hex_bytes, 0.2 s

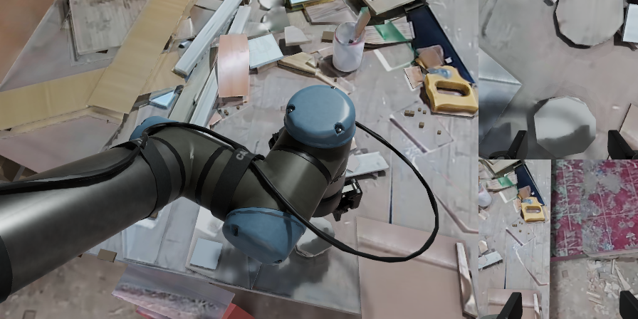R 383 337 205, 10 88 46, 97 2 -24, 88. L 35 693 262, 0 100 1, 97 0 25, 76. Camera 767, -11 86 49, 99 13 0

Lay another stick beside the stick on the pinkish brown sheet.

800800800800800800000AE17FD7AB7D084CADF74E
